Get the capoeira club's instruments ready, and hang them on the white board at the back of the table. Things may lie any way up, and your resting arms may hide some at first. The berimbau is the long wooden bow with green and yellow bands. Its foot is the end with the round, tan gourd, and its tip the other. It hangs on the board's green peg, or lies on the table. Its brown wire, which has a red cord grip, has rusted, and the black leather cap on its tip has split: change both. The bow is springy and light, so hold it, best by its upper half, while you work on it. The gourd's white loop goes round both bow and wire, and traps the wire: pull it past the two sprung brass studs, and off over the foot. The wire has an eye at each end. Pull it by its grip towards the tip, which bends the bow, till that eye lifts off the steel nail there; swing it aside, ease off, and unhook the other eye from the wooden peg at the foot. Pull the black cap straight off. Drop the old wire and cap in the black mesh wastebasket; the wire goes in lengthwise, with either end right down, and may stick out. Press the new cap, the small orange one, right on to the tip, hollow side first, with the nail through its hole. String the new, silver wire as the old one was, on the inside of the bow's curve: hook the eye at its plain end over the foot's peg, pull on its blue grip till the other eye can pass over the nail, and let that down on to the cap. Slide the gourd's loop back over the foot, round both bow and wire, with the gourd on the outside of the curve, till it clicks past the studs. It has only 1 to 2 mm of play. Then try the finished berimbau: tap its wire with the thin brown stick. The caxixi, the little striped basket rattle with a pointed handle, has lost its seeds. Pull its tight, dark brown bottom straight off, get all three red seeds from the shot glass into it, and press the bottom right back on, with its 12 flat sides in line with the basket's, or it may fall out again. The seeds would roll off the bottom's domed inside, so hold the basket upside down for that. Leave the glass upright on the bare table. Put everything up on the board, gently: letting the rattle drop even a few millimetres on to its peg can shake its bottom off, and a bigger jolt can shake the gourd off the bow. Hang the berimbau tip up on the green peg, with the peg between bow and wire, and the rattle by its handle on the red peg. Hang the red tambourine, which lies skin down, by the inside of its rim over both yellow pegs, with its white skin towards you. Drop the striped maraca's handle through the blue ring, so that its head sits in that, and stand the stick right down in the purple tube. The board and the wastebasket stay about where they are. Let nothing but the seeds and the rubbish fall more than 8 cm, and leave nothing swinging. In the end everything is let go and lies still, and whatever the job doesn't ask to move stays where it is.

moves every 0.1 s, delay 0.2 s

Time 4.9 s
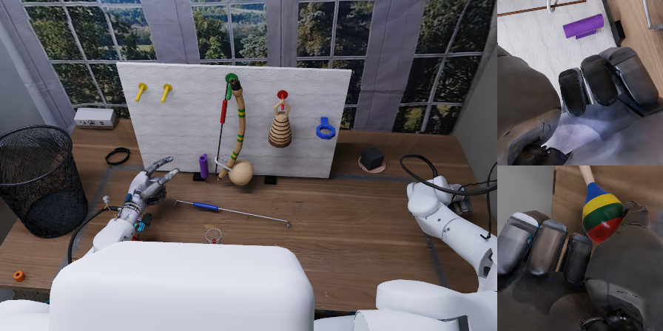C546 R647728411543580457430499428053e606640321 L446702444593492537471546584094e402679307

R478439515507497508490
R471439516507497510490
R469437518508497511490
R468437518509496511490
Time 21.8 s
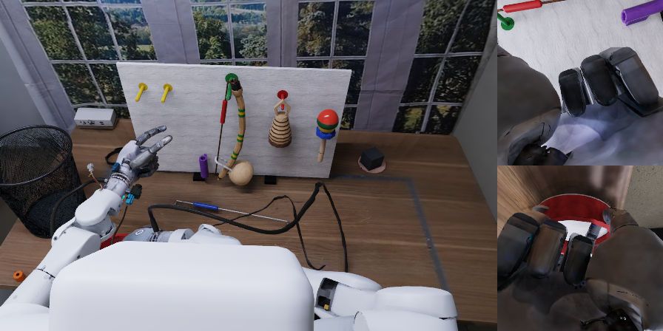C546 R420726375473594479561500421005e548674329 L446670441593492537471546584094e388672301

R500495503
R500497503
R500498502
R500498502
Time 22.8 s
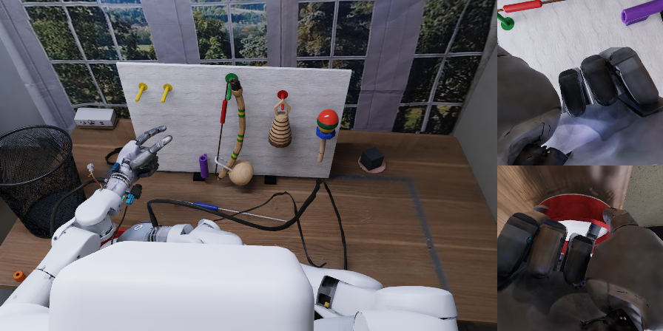C546 R421724376472594480561501421005e550674330 L446670441593492537471546584094e388672301

R523478508494505502498
R535468516492508503498
R541463517490509504498
R547464520489510504498
R549466521489511505498
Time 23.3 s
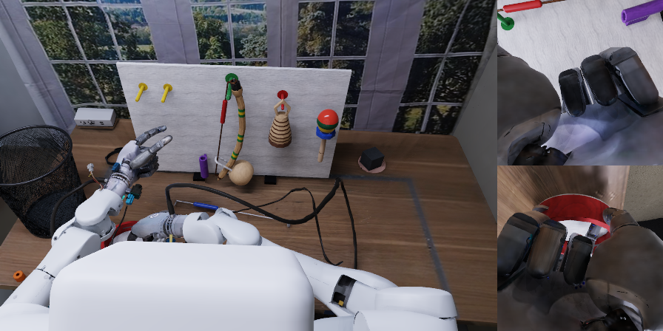C546 R434713380467590471553492416005e559673328 L446670441593492537471546584094e388672301

R550470521488511505498 L507503494505501506500
R552474521488511505498 L514506488511502513500
R555478523488512505498 L521512482515504518500
R556481524488512505498 L525516479518504522500
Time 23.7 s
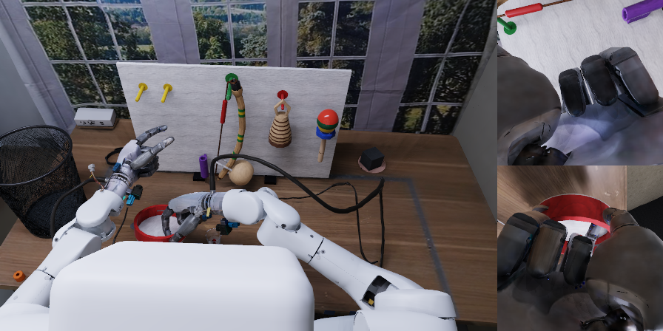C546 R455701388456581461541480411005e572672325 L449670439594497535468536588094e388672300

R557487524487512504498 L527517478519504523465
R558491524487513504498 L528515479518505522465
R559496524486513504498 L527513479518505523489
R560501524486513504498 L526512480519504523500
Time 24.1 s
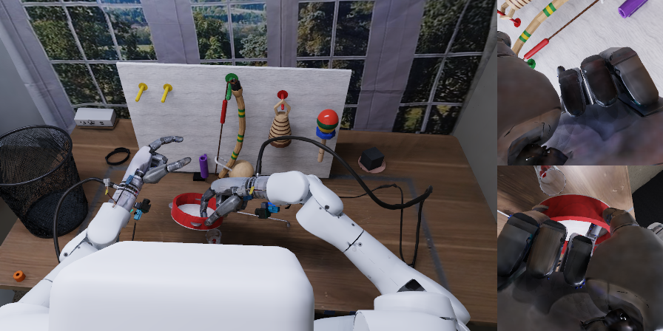C546 R477695396444569455528465411005e582669320 L459676430593519532468500595057e388672300

R555508523488512504498 L526512479520505523500
R550512520489511504498 L527512479519505523500
R537513514491508503498 L526511480519505523500
R527511511494506502498 L527509479520505522500
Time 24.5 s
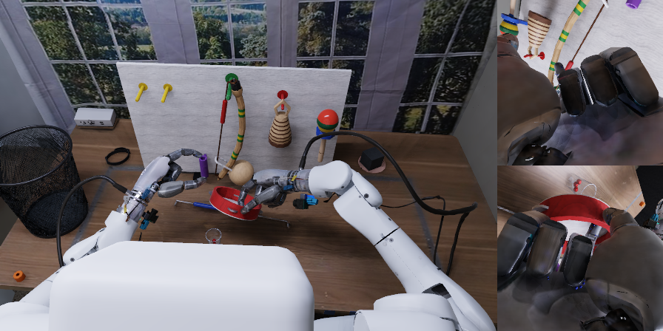C546 R499697404432557453517450415005e588667316 L469682421584541535480463591057e387671301

R513506505497503501498 L527509479520504522500
R505503501 L528510479519504523500
L528509478519505523500
L528510477519505523500
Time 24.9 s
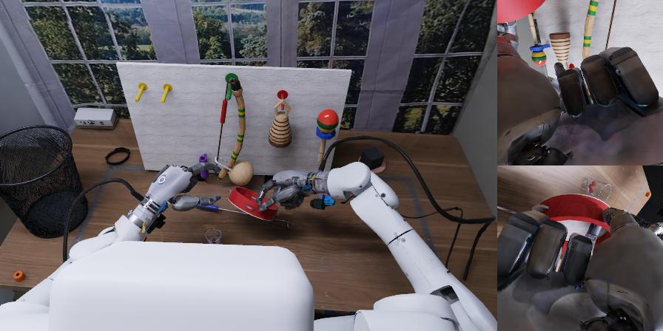C546 R506699407429553454513446417005e590666315 L480686412570556545503435576057e385670302

L526509478518504520500
L524508480516504518500
L518507484511503514500
L514504488508503510500
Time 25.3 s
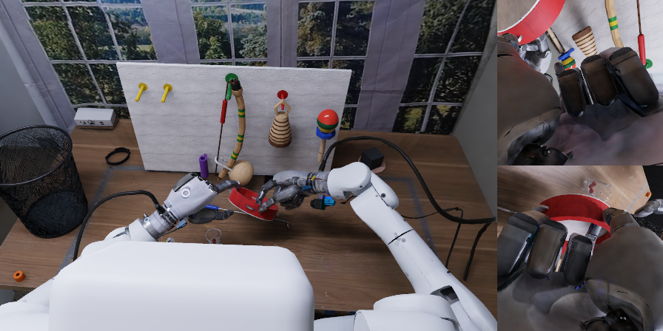C546 R506699407429553454513446417005e590666315 L490691404555561557530422555057e384669301

L507502494504501505500
L503500498
hold
hold
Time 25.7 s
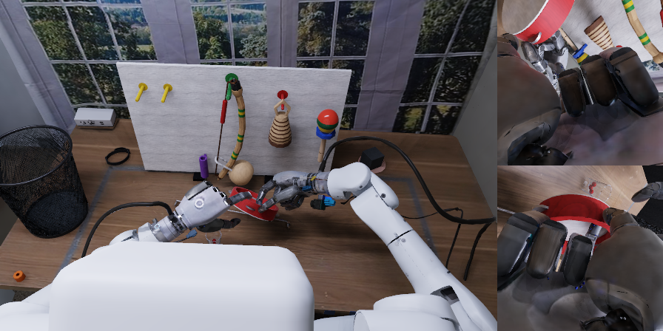C546 R506699407429553454513446417005e590666314 L493692401551561561537421549057e384669301

hold
L504507506
L508513511500501500500
L511516514
L512515516
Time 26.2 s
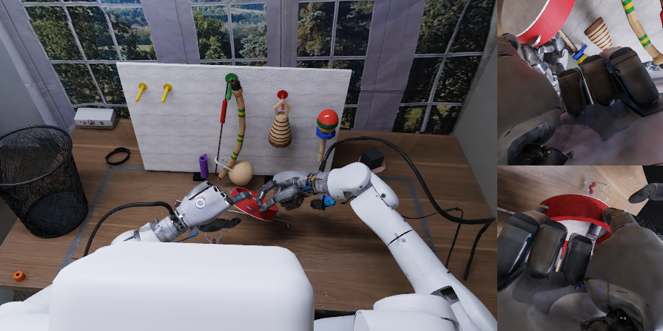C546 R506699406429553454513446417005e590666314 L495695403551562560538421549057e386670302

L510510512
L507505507
L504501503501500500460
L502500501501500500460
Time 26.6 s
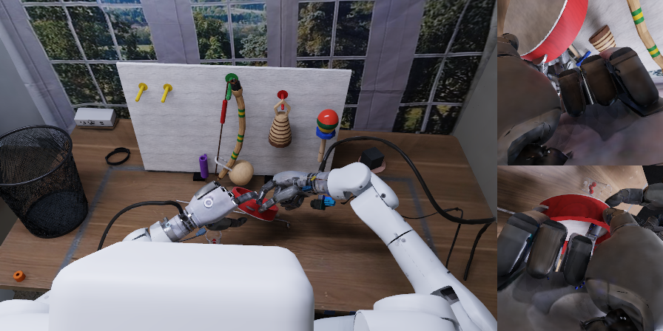C546 R506699406429553454513446417005e590666314 L498699407551562560538421549058e390673306

L501500500500501500470
L501499500500501500473
L500499501500500500473
L500499500500500500473
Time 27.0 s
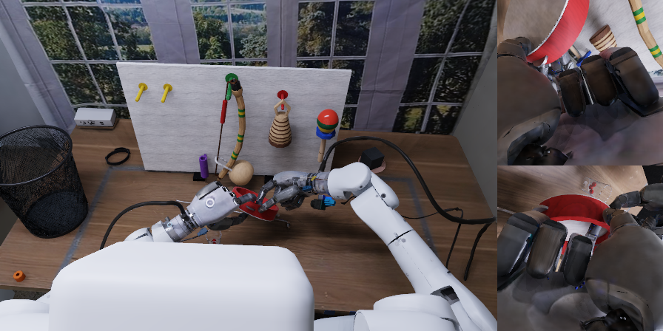C546 R506699407429553454513446417005e590666314 L498699407551561560538421548030e391673306

L500500500
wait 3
R500500500500500500531
R500500500500500500531
R500500500500500500518
hold
hold
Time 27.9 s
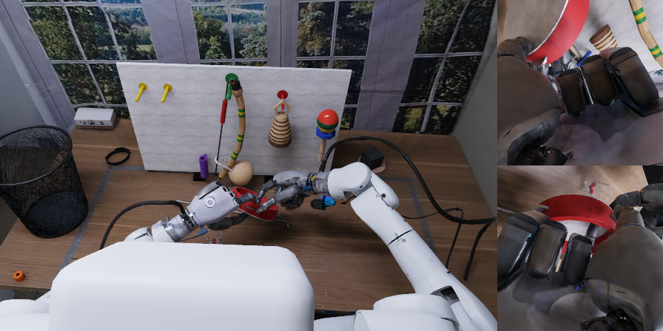C546 R506699407429553454513446417030e590666314 L498699407551562560538421548030e391673307

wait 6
R505496504
R511492507
R516488512
R518486514
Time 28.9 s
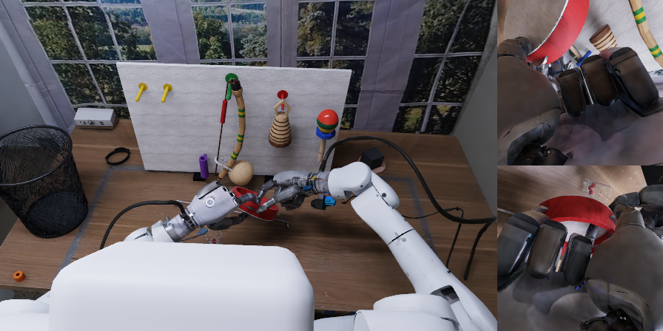C546 R507698407429553454514446417030e590666315 L498699407551561560538421548030e391673307

R515488512
R512491509
R506495505
R503498503
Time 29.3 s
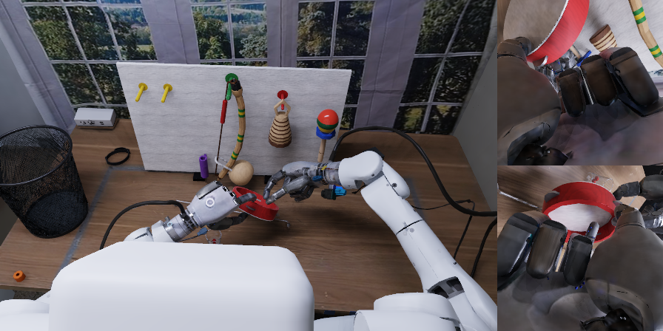C546 R513694411429553454513446417030e592663317 L498699407551561560538421548030e391673307

hold
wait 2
L488489498496497501490
L476478497491495501490
L463465500489492502490
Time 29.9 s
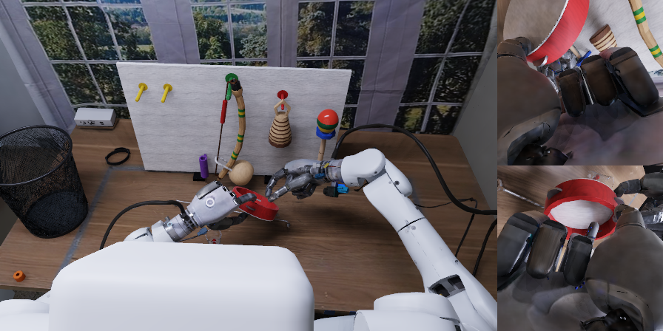C546 R514694411429553454513446417030e592663318 L497699407549564559538423552030e388671305

L455461504486490504490
L453457510486490504490
L453457515487491504490
L454457521487491504490
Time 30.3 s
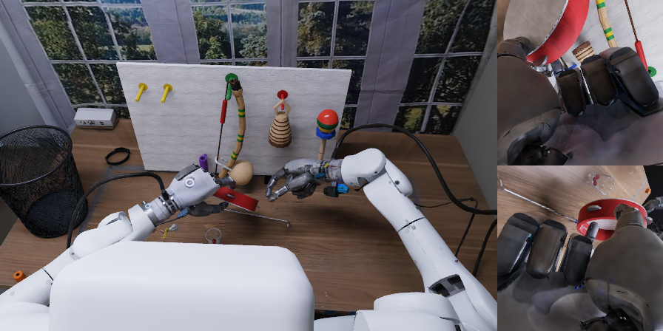C546 R514694412429553454513446417030e592663318 L481685409540577549532438571030e378661302

L455457525488490504490
L456456530489490504490
L457456533489491504490
L458457538489491503490
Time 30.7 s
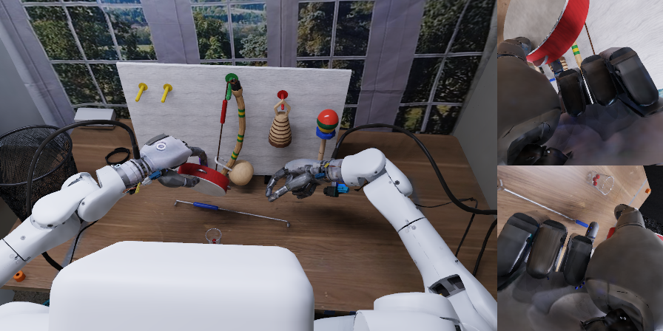C546 R514694412429553454513446417030e592663318 L464670417531589535525457587030e371650306

L458456541489490503490
L460457543490491503490
L463457545490491502490
L469462543491492501490
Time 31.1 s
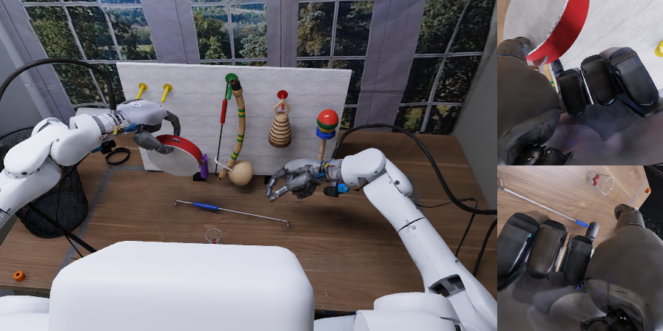C546 R514694412429553454513446417030e592663318 L447657432522595521515476596030e372641318

L475466541493494501490
L482474532495496501490
L488480525496497501490
L494489513
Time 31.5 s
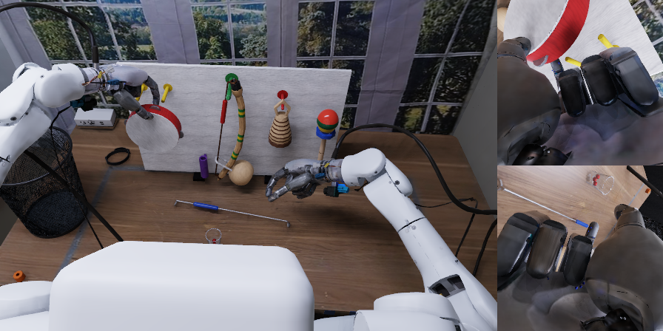C546 R514694412429553454513446417030e592663318 L436645447518598510507488599030e377635333

L499495505
hold
hold
hold
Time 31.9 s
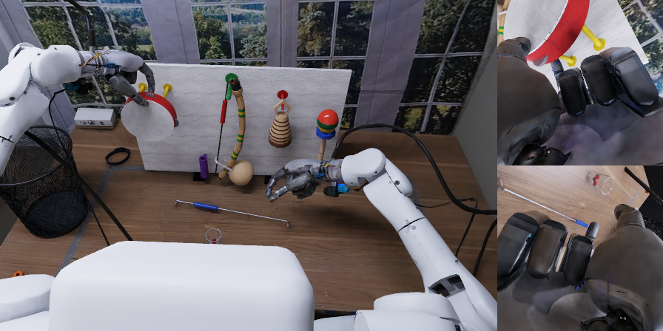C546 R514694412429553454513446417030e592663318 L435643450517598509506490599030e380632338

hold
L498501507501499500490
L496501513
L498501519
L501501523
L502501522
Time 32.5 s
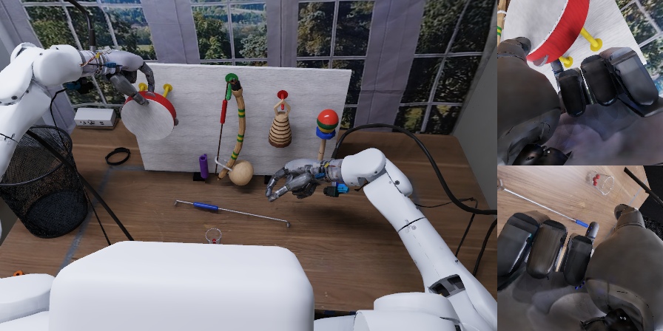C546 R514694412429553454513446417030e592663318 L434644454517598509505490599030e382632340

L502501520
L501502514
L501503508
L500506503
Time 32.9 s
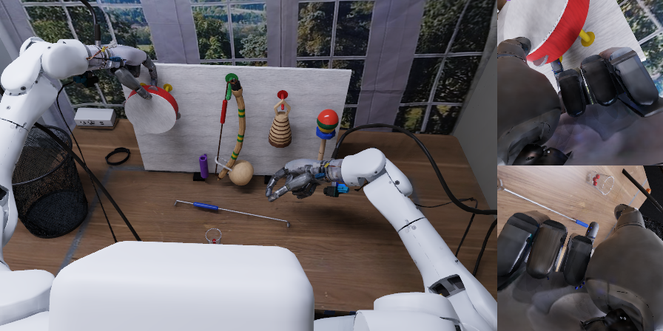C546 R514694412429553454513446417030e592663318 L435645462517598509505490599030e386630345

L500508501
L500508500
L499508500
L500504500
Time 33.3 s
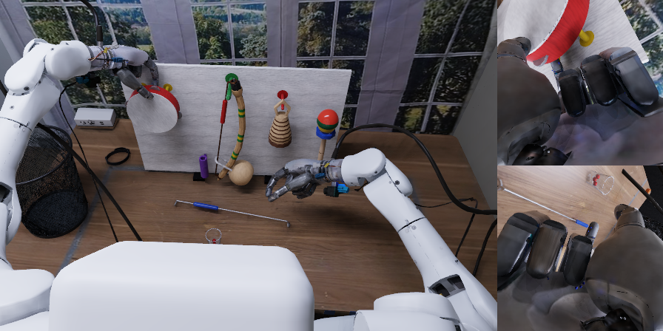C546 R514694412429553454513446417030e592663318 L435647462518598510505489599030e387630346

L500502500
L499502500500500500521
L499502500500500500521
L499502500500500500515
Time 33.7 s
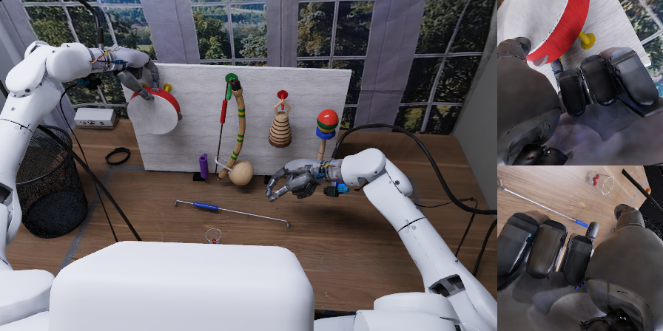C546 R514694412429553454513446417030e592663318 L435647463517598510505489599031e387631346

L499502499
L499503499
L499502500
hold
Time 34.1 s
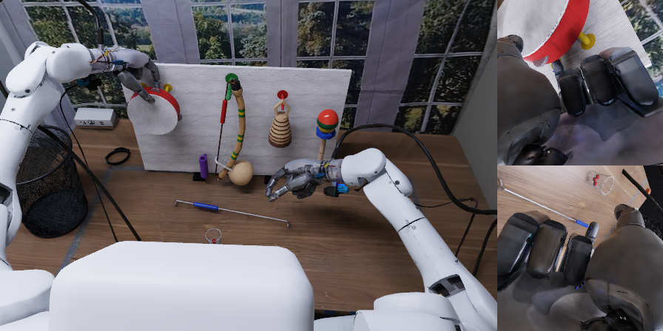C546 R514694412429553454513446417030e592663318 L435648462517598510505489599045e387631346

hold
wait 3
R500498504505496495540 L499492499
R501495508511492490540 L497484498
R500491513516489486529 L496476498
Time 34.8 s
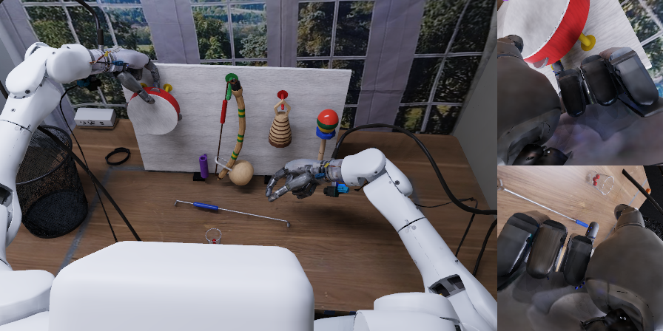C546 R514693412431556454513448416051e592662319 L435648462517598509505490599045e387630346

R500491514519487483514 L495473499
R499490514520486482505 L496478499
R499490514520486482500 L497483499
R499490514520485482500 L498491499
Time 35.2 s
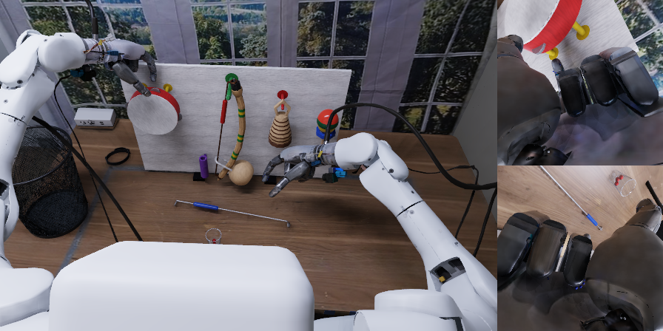C546 R516690418455581462518467407080e593656325 L434639462517598510505489599045e386628347

R499490514520485482500 L499495500
R500490514520486482500
R499490514520486482500
R499490514520486482500
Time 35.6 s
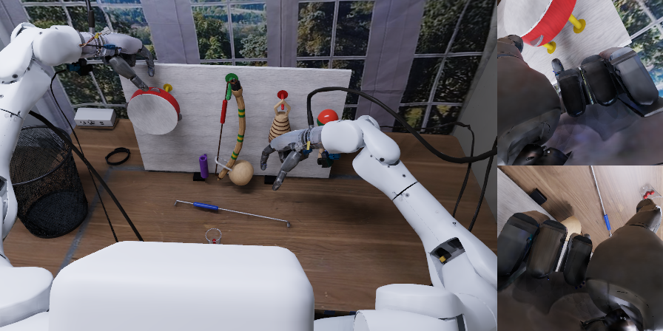C546 R517686424485597482531487406080e594650331 L433637461517598510505489599045e386627347

R499490514520486482500
R499491514520486482500
R499491513520486483500
R499492512520486483500
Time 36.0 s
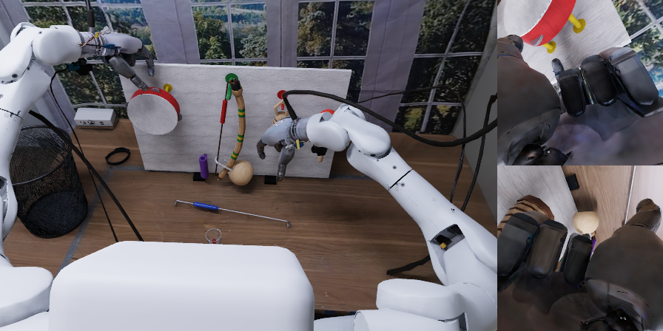C546 R518682431513599511548503412080e594645335 L433637461517598510505489599045e386627347

R499492513519486482500
R498492512519485482500
R499491513520485482500
R500492513520486482500
